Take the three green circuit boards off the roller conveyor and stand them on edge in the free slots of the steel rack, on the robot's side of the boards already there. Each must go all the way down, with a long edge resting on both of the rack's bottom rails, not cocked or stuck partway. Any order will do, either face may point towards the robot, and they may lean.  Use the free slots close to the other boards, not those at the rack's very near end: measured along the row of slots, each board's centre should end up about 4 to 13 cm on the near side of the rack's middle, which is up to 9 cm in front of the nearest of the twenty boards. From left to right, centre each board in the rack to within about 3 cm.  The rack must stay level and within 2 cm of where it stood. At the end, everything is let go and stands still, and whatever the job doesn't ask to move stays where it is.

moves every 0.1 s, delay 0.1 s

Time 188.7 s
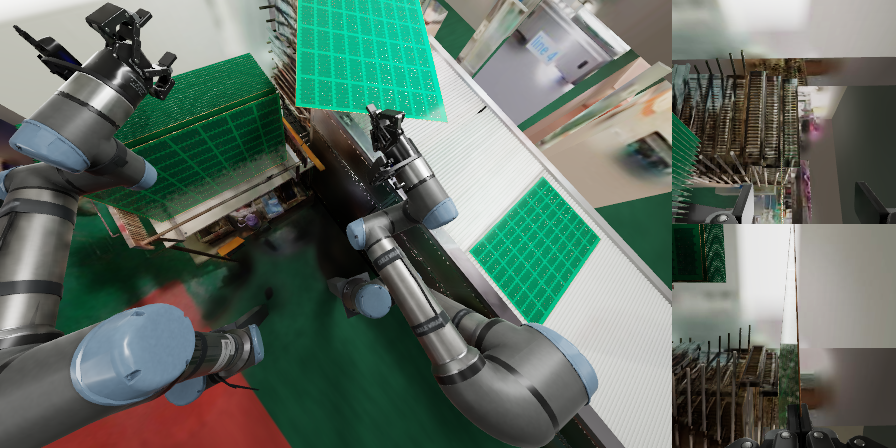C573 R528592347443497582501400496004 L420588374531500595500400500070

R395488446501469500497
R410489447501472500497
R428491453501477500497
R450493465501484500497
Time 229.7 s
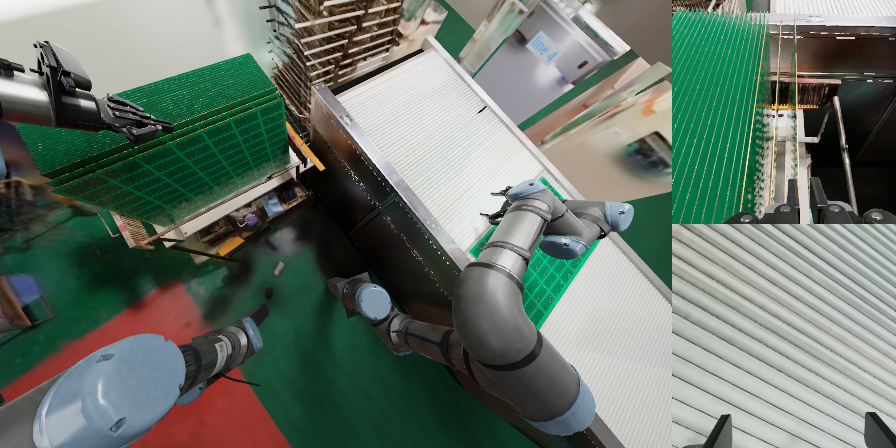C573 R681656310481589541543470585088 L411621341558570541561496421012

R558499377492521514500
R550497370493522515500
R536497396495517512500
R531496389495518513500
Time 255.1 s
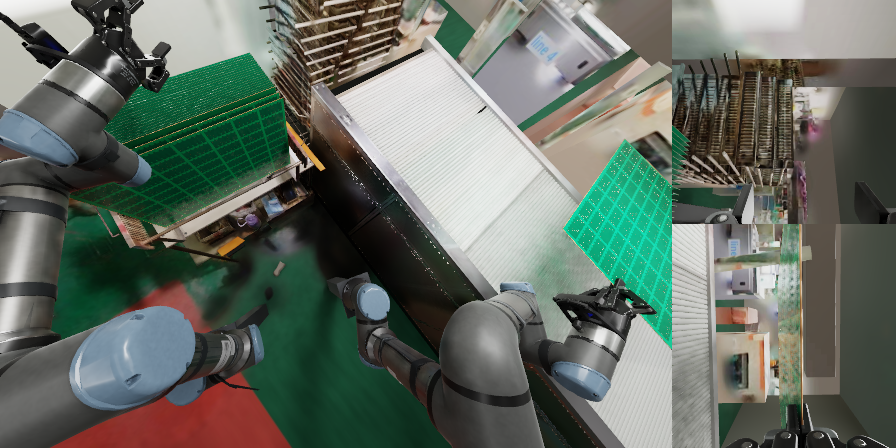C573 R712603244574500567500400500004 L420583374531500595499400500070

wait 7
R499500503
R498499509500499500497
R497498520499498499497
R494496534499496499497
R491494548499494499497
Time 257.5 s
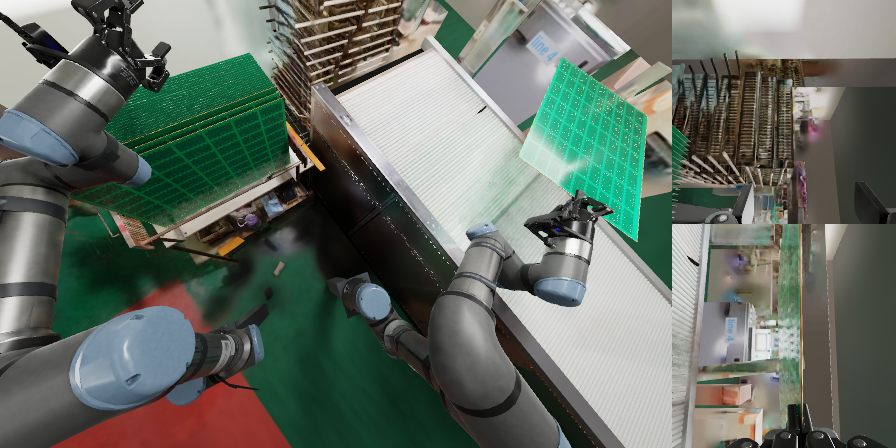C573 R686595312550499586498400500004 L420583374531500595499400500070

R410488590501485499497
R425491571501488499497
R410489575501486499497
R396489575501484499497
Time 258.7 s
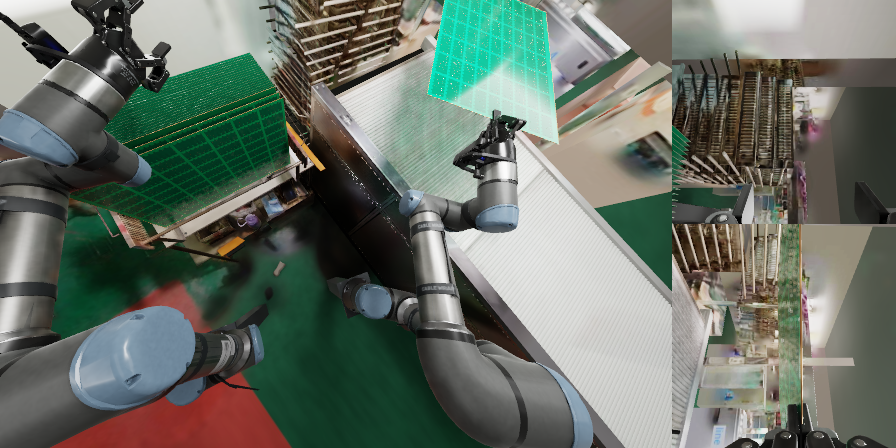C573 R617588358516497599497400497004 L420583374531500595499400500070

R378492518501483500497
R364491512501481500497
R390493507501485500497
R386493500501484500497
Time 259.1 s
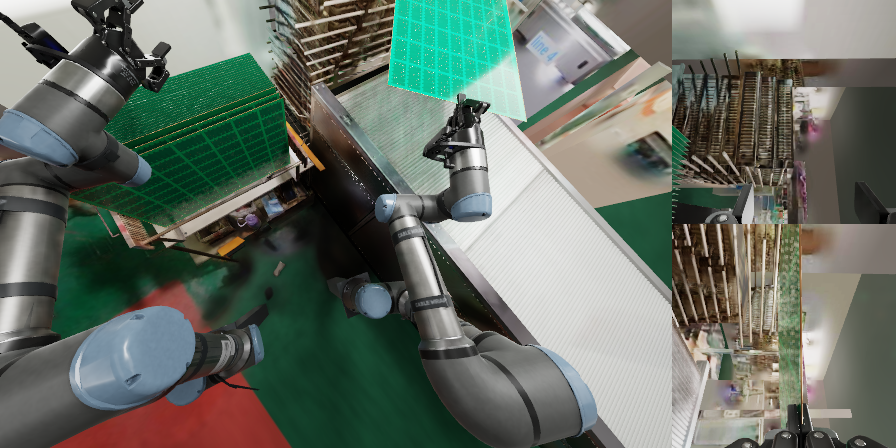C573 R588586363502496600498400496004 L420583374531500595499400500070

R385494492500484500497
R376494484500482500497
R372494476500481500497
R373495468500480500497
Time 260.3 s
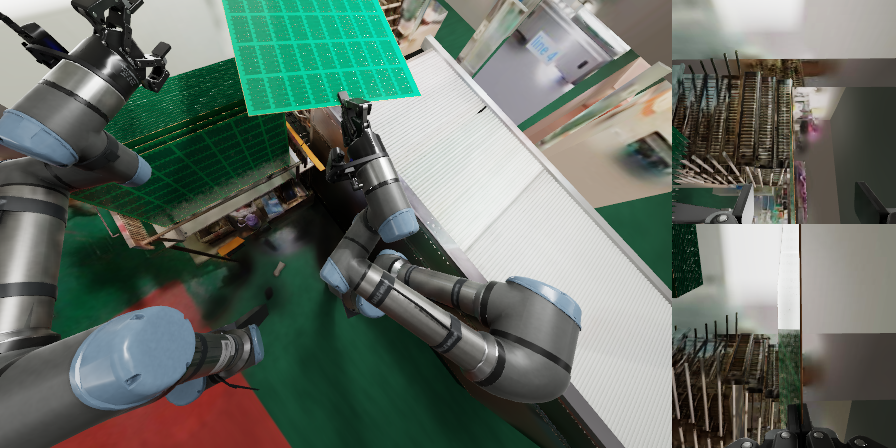C573 R512583342461495592501400495004 L420583374531500595499400500070

R454500464500490500497
R463501469500492500497
R472501475500493500497
R480501482500495500497
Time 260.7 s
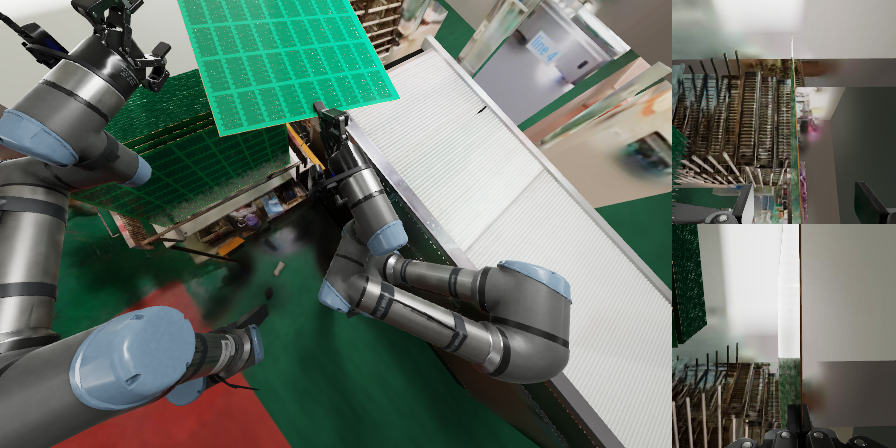C573 R501582334454495589502400495004 L420583374531500595499400500070

R488501488500497500497
R493501493
R497501496
R499501498
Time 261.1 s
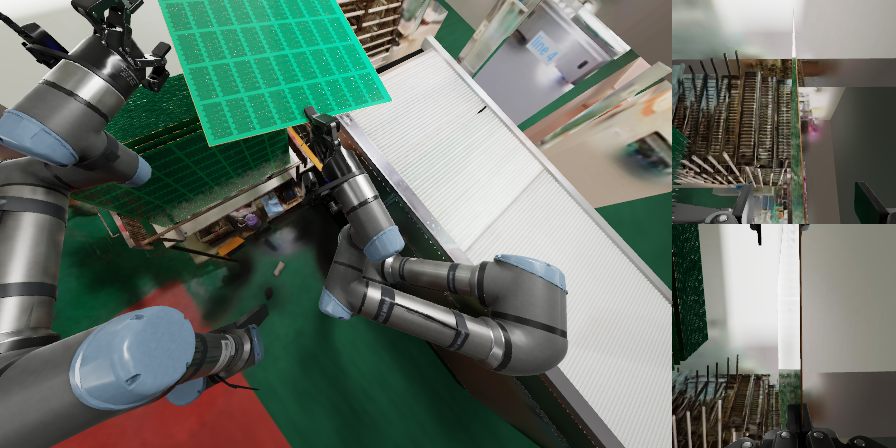C573 R498582331452495587502400495004 L420583374531500595499400500070

hold
hold
hold
L503499502500500500469
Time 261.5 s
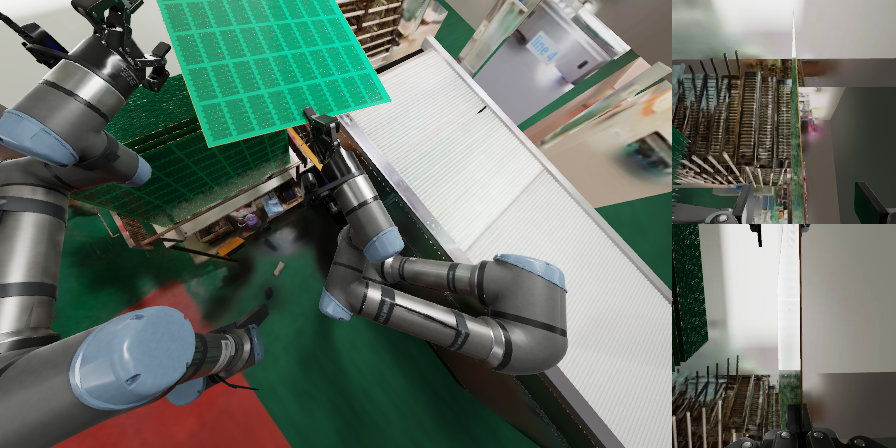C573 R498583331452495587502400495004 L420583374531500595499400500070

L505499504500500500469
L507499506500500500469
L509499507
L509499507500500500481
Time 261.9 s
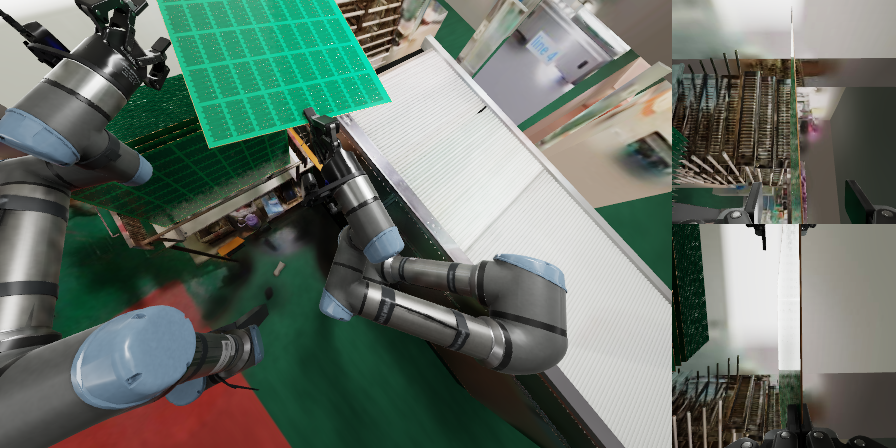C573 R498583331451495587502400495004 L421583375531500595499400500043

L509499507
L507499506
L507499505
L506499505
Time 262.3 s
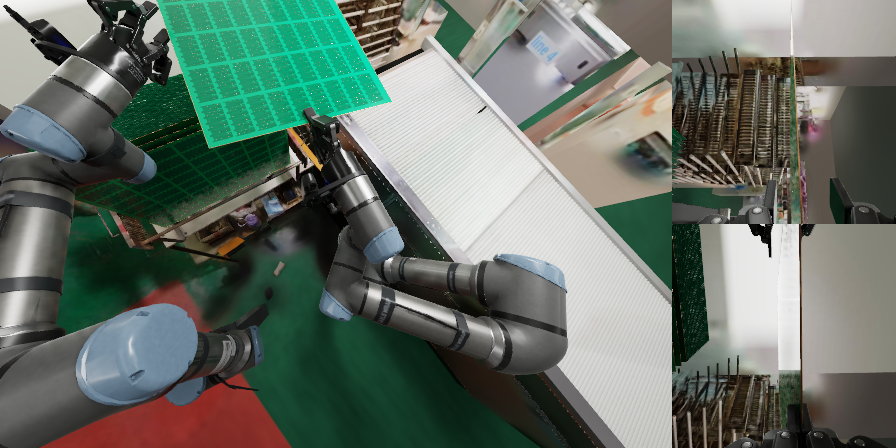C573 R498583331451495587502400495004 L423583376531500595499400500040

L506499504
L506499504
L505499504
L505500504
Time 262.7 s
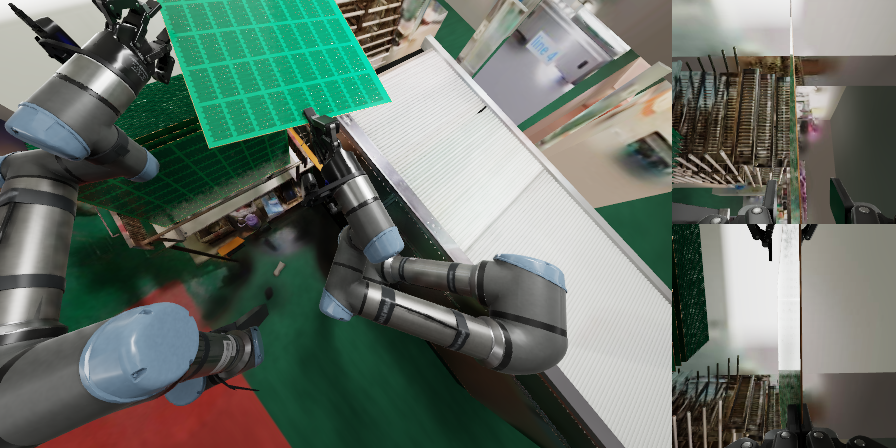C573 R498583331451495587502400495004 L424582377531500595499400500040

L504500504
L504500503
L504500503
L504499503
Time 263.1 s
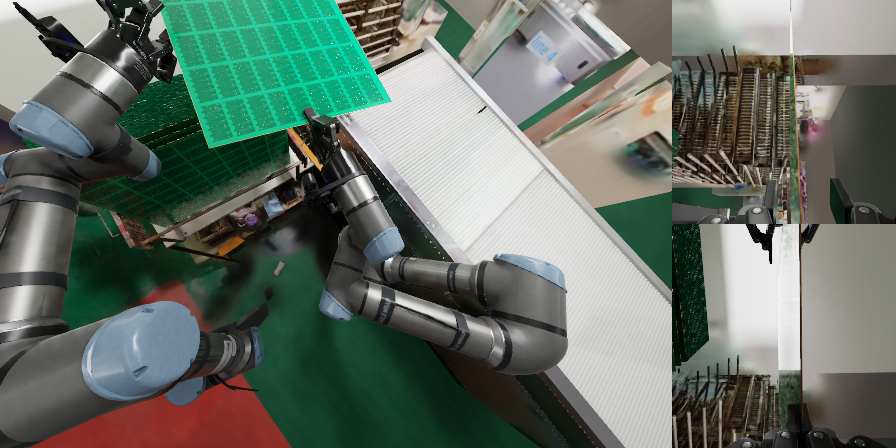C573 R498583331451495587502400495004 L425582378531500595499400500040

L504499503
L504499503
L504499503
L504500503
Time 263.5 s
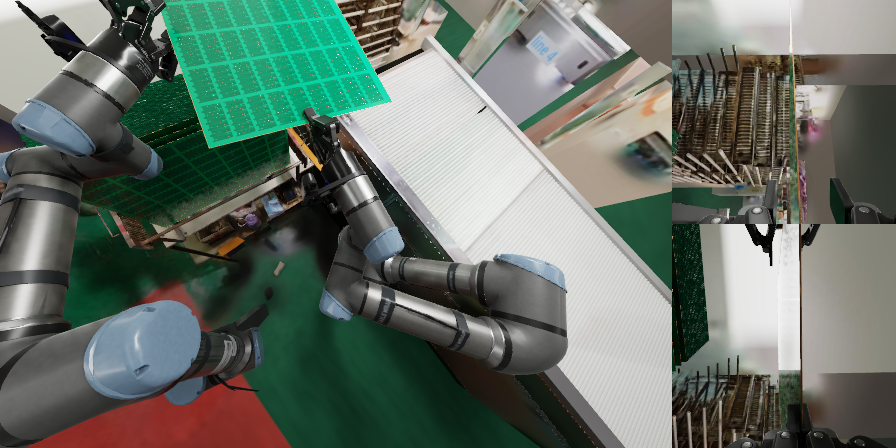C573 R498583331451495587502400495004 L426582378531500595499400500040

L504500503
L503500502
L502500502500500500461
L502500501500500500461
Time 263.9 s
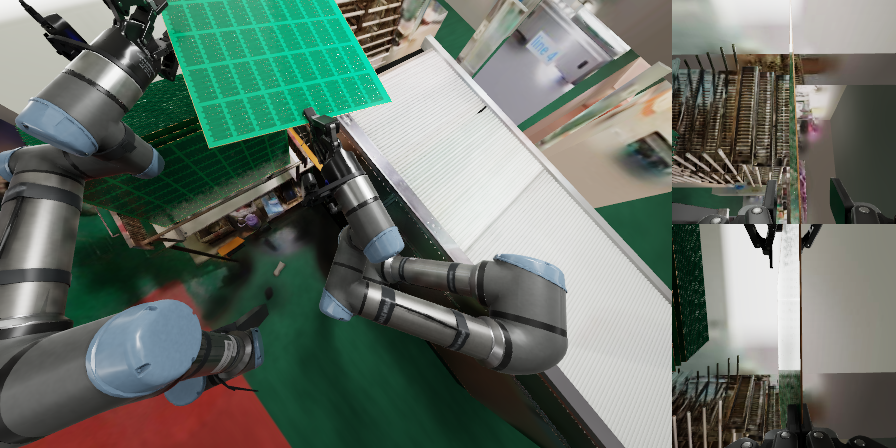C573 R498583331451495587502400495004 L427582379531500595499400500040

L501500501500500500461
hold
L500500500500500500472
L500500500500500500488
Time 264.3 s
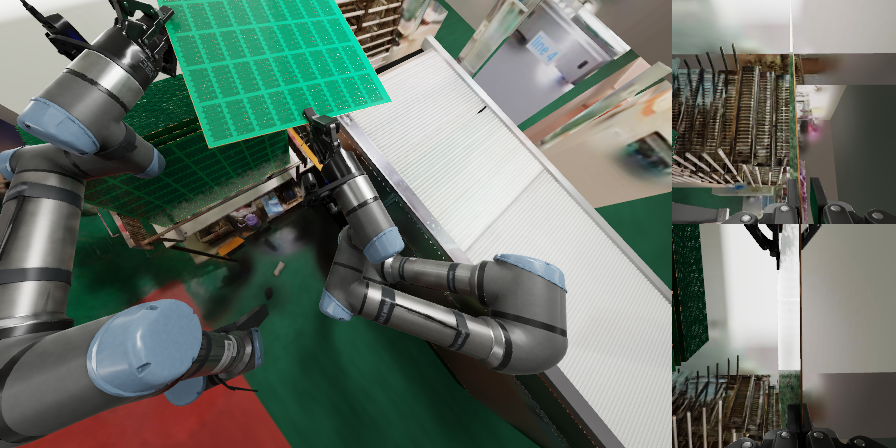C573 R498583331451495587502400495004 L427582379531500595499400500003

hold
hold
hold
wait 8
R500500500500500500532
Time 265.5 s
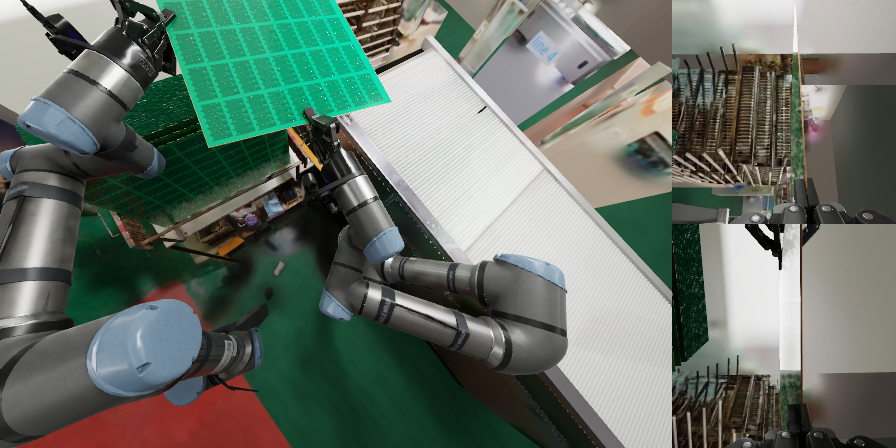C573 R498583331451495587502400495004 L427582379531500595499400500003

R500500500500500500532
R500500500500500500532
R500500500500500500532
R500500500500500500520
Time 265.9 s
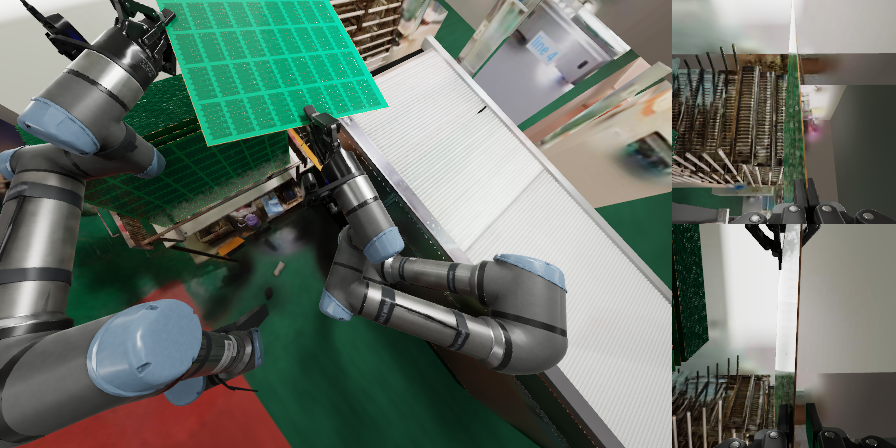C573 R498583331451495587502400495030 L427582379531500595499400500004

R500500500500500500506
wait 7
R502500495
R504500491
R506500486
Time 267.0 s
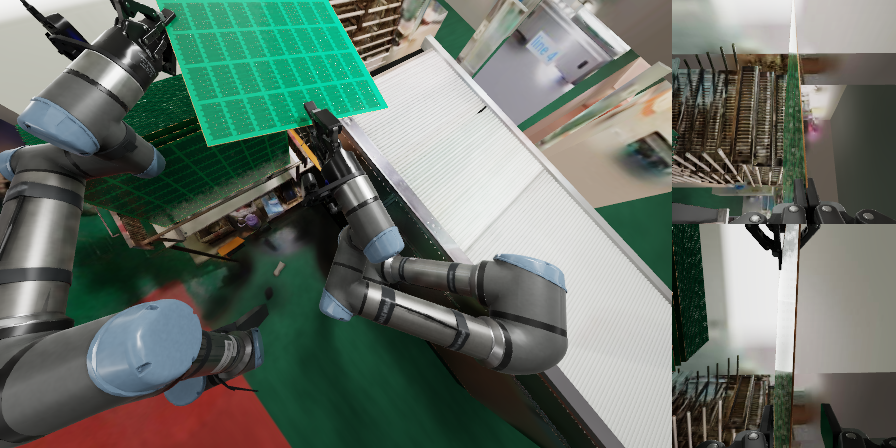C573 R498583330452495587502400495035 L427582379531500595499400500004

R508500482
R507501483
R508500482
R509499481
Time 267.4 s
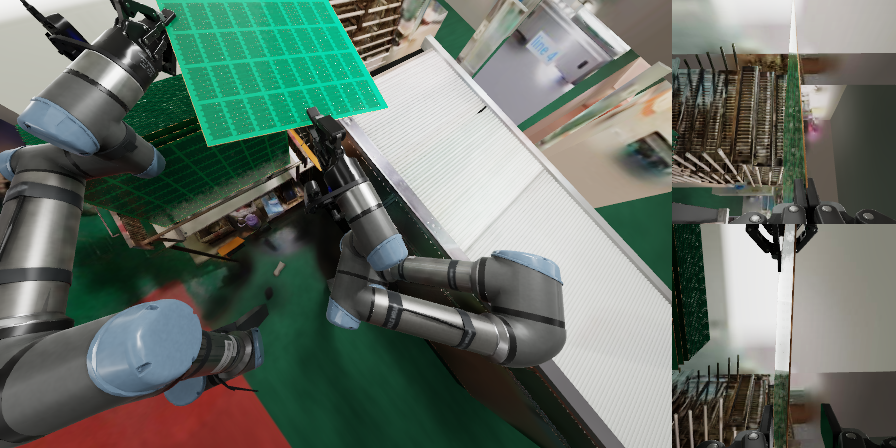C573 R500583326452495587502400495035 L427582379531500595499400500004

R509498481
R508493482
R508489484
R507486485
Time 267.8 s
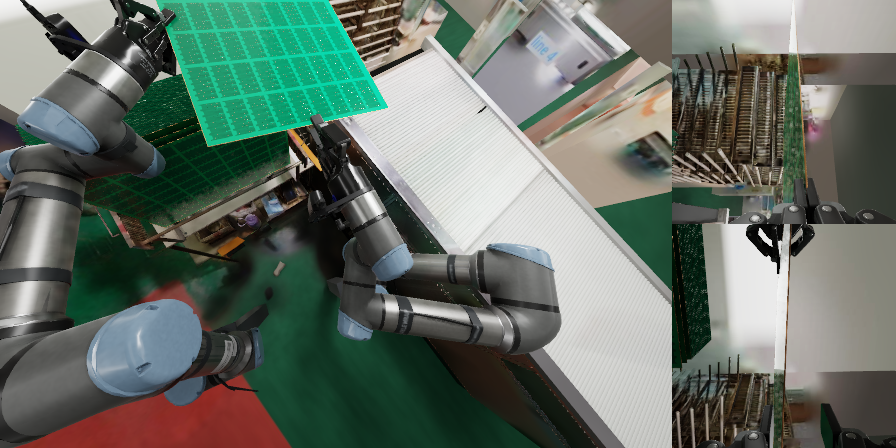C573 R502581322452495587502400495035 L427582379531500595499400500004

R506487488
R506484489 L498499500500501502497
R506482490 L495498499499501503497
R506480490 L493497499499502504497
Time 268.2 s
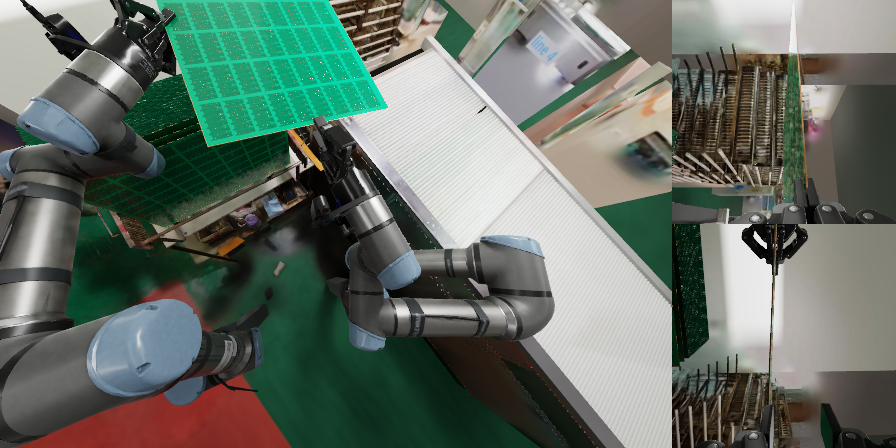C573 R503578319452495587502400495035 L427582379531500595500400500004

R506481491 L492495499499502505497
R510483491499499500500 L489493497498506507497
R514486491498498499500 L487491495497508510497
R517488491497497499500 L485490493496511512497
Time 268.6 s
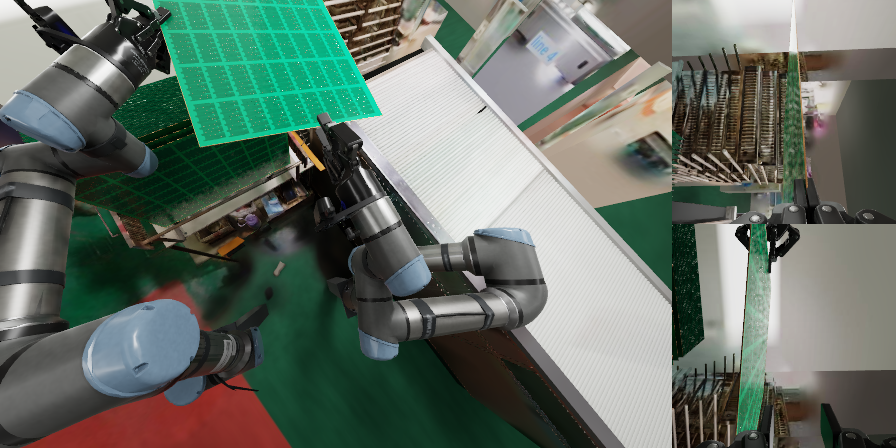C573 R505574317451495587501400495035 L425581379534503594505400502004

R518497494496497498500 L488490490497513513497
R517504497496497498500 L491491488497514512497
R517511500496497498500 L495492486498515511497
R514514501497497498500 L497493487498514509497
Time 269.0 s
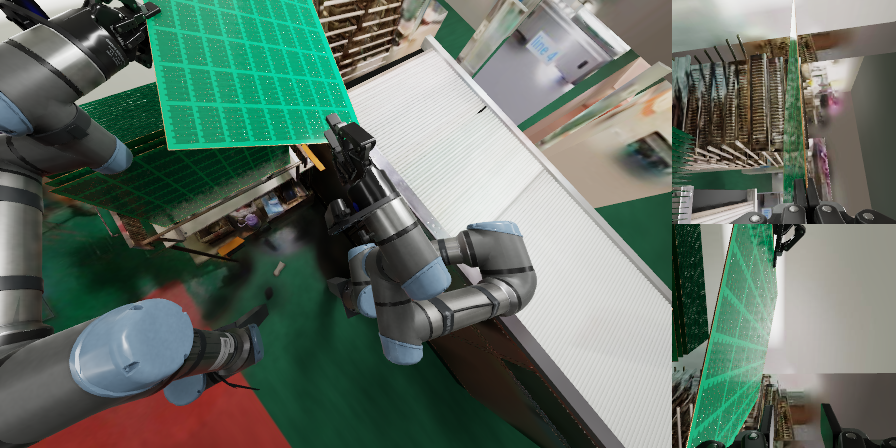C573 R509573315449499586500400498035 L422579377543510590515401504004

R512518503497497498500 L500493485499514508497
R510520504497497498500 L501494484499514508497
R509521505496497498500 L503494483499515508497
R508520505497497498500 L503495484499514507497
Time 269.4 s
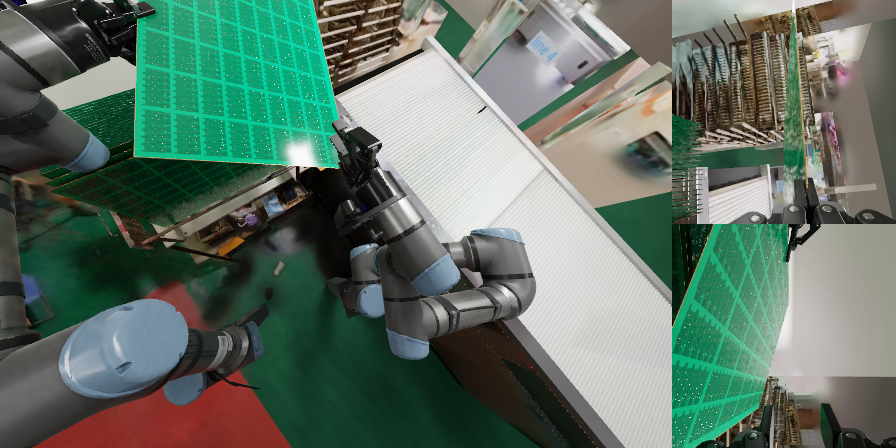C573 R512577316447502585498400501035 L422578373553514584523403503004

R507521506496497498540 L504495483500514508497
R505522507496497498540 L504495481500514508497
R504523508496497497540 L504495480500515508497
R503522508497497498540 L504495481500514508497
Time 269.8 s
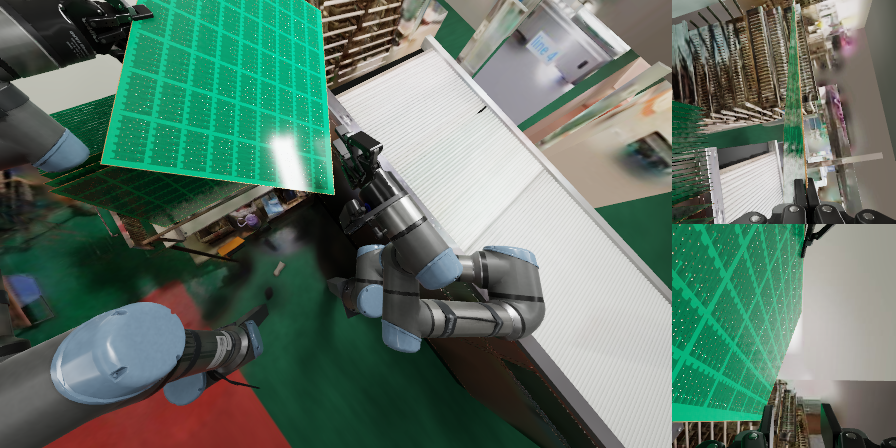C573 R513582317445505583496400504048 L423577369561519577529404500004

R502521508497497498539 L504495479501514508497
R501521509497497498525 L504495478501513508497
R501521509496497498512 L504495476502513508497
R500521509496497497512 L504495475502513508497
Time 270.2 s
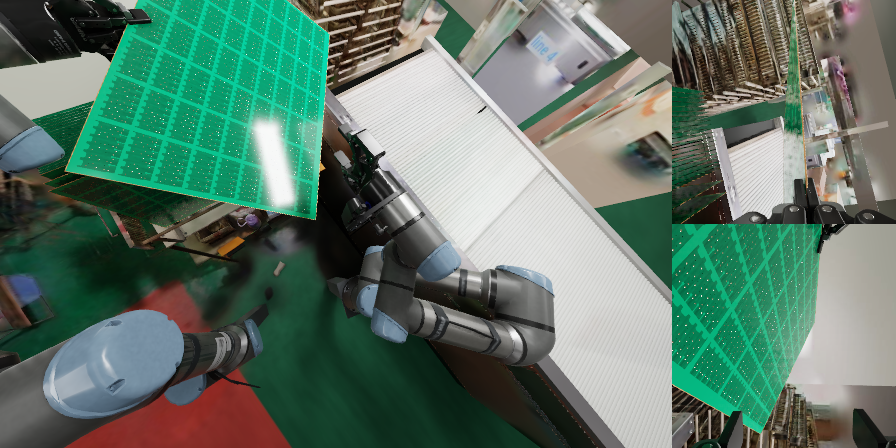C573 R514587319443508582495400506085 L423577364568523570536407496004

R500517507497497498500 L503495481502510506497
R500516507497497498500 L503496480502509506497
R500516507497497498500 L503496480502509507497
R500517508497497498500 L502496478502510508497
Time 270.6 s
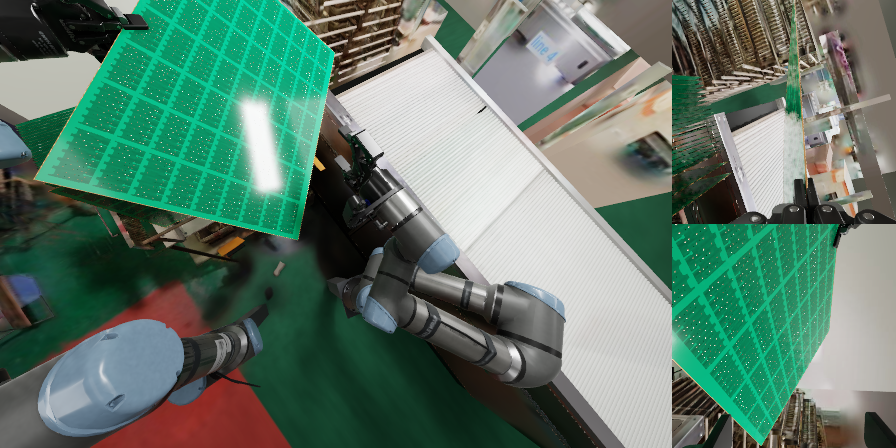C573 R514591321441512580493401509088 L424576359572526564540409492004

R499518508497498498500 L503496476503510508497
R499517508498498498500 L503496477503510507497
R499517508498498498500 L503496477503510507497
R499517508498498498500 L503496477503510508497
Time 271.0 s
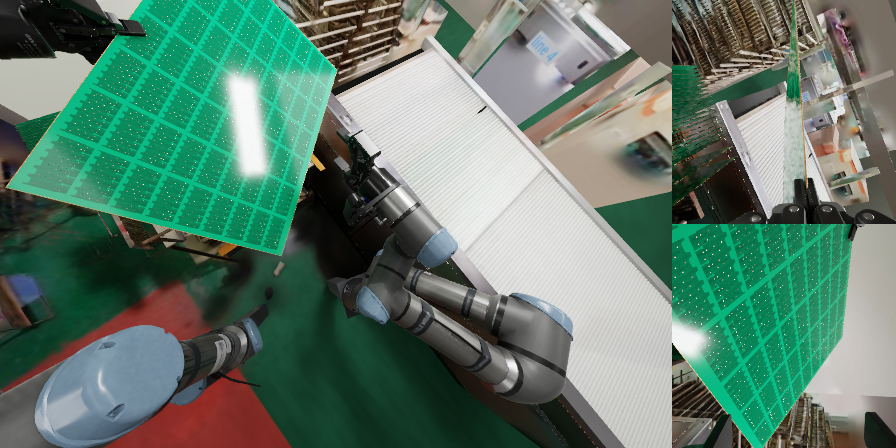C573 R514595323440514578491401511088 L424575354575530558546412486004

R499517508497497498500 L502496476503510508497
R499518508497497498500 L502496475503510508497
R500517507497497498500 L502496476503509508497
R500517507497497498500 L502497476503509508497
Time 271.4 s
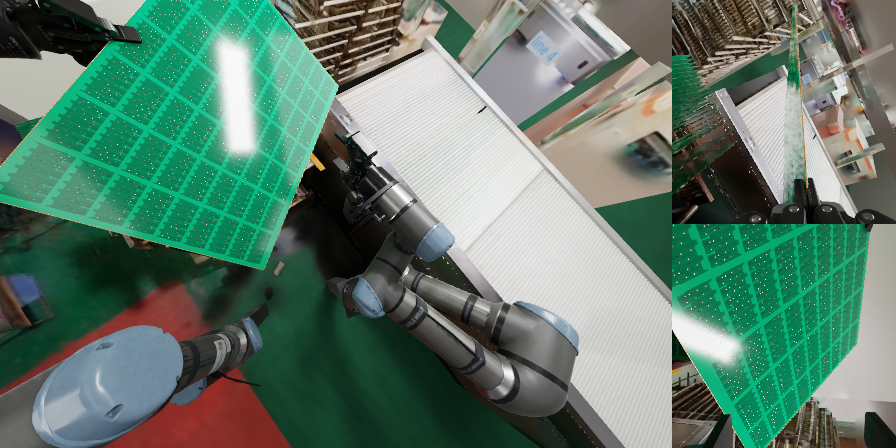C573 R514599325438517577489401513088 L425574348578534553550416480004

R500518508497497498500 L502498476503509508497
R499518508497497498500 L502498476503510508497
R499519508497497498500 L502498476503510509497
R499517508497498498500 L502498478503509508497
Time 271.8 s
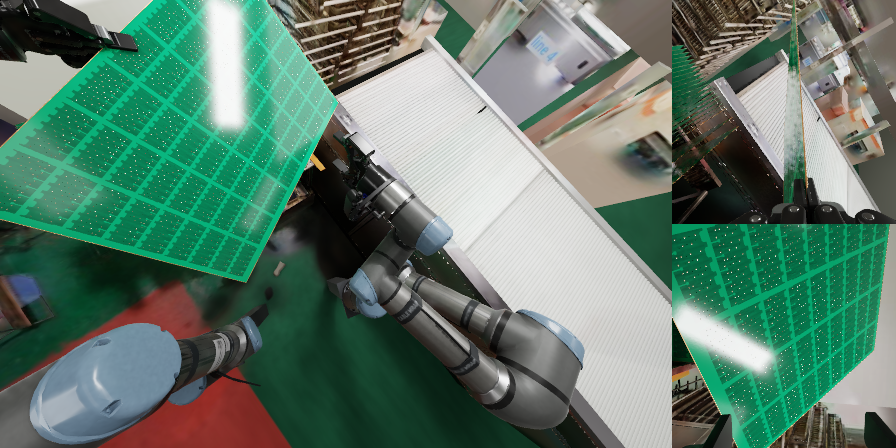C573 R513603327437520575487402515088 L426573342579538548554420474004

R499518508497498498500 L502498478503510509497
R499519509497498498500 L502498477504510509497
R499520509497497498500 L502498477504511510497
R499520509497497498500 L501499477504511510497
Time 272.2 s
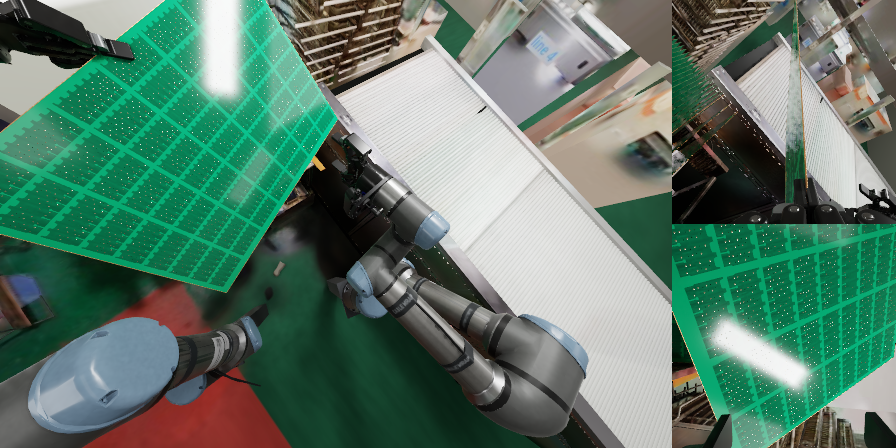C573 R513607329436523573485403517088 L426573336580543543558425467003

R499521510496497498500 L501499480505511510497
R499522510496497498500 L501499482506511511497
R499523510496496497500 L501500484507510511497
R500521509497497498500 L501500486507509510497
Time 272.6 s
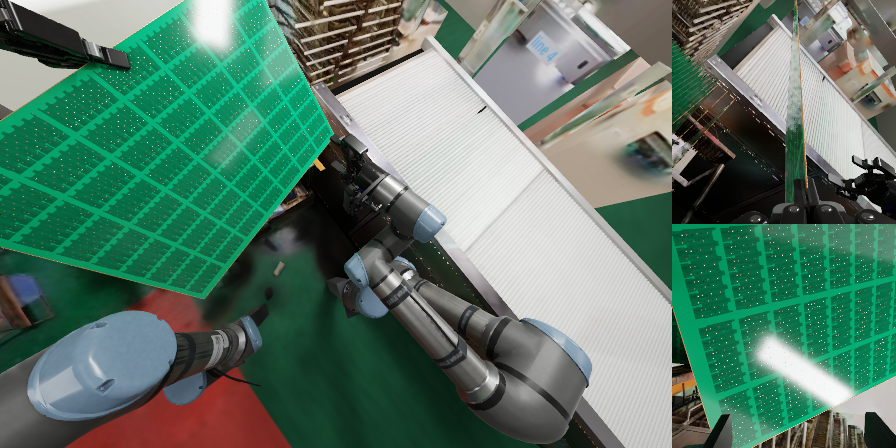C573 R513612331434526571483403520088 L426572331579548538561432458003

R500521509497497497500 L501500489507509510497
R500521510497497498500 L501501492508509511497
R499522510496496497500 L501501494509509511497
R499521510496497498500 L501501495508508511497
